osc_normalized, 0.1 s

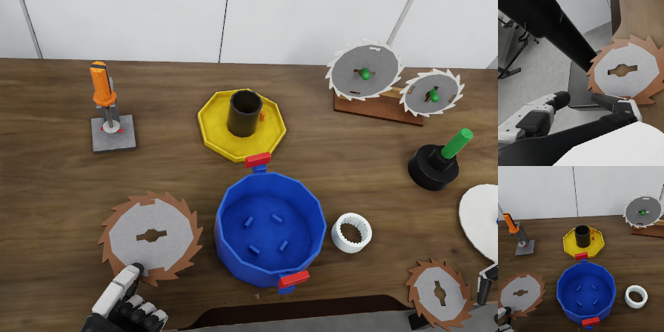R 171 -350 52, -39 69 -61, 84 0 -54, 27, tips -5 118 183, -5 164 178, -14 122 115, -33 124 111, -52 127 109. L 293 223 97, 91 -41 0, 0 -2 -100, 3, tips 9 133 173, 7 155 171, 17 124 114, 36 124 110, 55 128 108. Camera 84 181 724, 50 -20 -84, -16 -98 14

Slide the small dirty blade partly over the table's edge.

[-0.019, 0.012, 0.006, 0.074, 0.035, -0.113, 0.37, 0.000, 0.000, 0.000, 0.000, 0.000, 0.000, 0.000, 0.000, 0.000, 0.000, 0.000, 0.000, 0.000, 0.000, 0.000, 0.124, -0.016, 0.004, 0.004, 0.004, -0.024, 1.00, 0.000, 0.000, 0.000, 0.000, 0.000, 0.000, 0.000, 0.000, 0.000, 0.000, 0.000, 0.000, 0.000, 0.000, 0.000]
